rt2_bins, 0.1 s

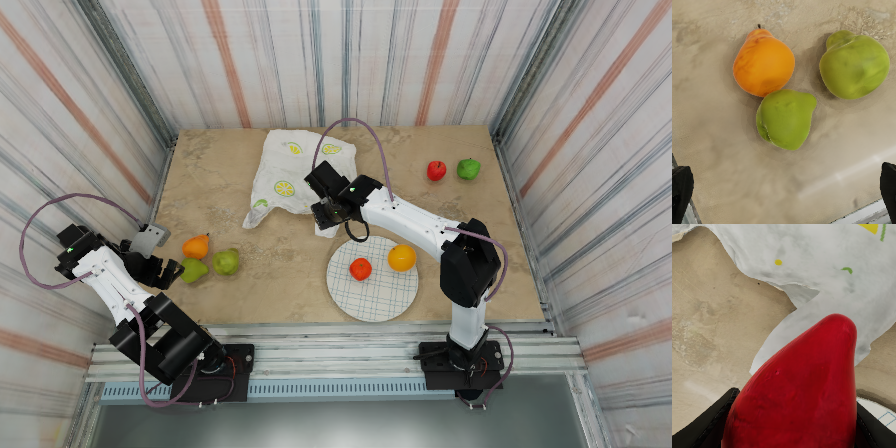R 327 18 158, 40 24 -88, 45 -89 -4, 49. L 198 414 158, 45 -20 -87, -41 -91 0, 94. Camera -169 -7 965, 50 0 -87, -1 -100 -1

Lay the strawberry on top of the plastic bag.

0 146 136 129 131 122 133 160 128 128 128 128 128 128 1
